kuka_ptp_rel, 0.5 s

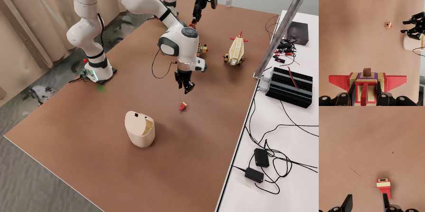R joints 6 23 -4 -111 4 133 -65, 617 -496 128, 1 4 -100, 90 -44 -1, 49. L joints -9 26 -43 -107 -42 157 -8, 479 -65 288, 3 -75 -66, 0 -66 75, 31. Camera 861 -1146 848, -33 52 -78, 87 50 -3

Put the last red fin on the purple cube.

R: PTP_REL {A1 -0.33, A2 4.11, A3 0.01, A4 0.57, A5 0.04, A6 3.52, A7 -1.08}
R: GRIP(49.5)
L: GRIP(0.3)
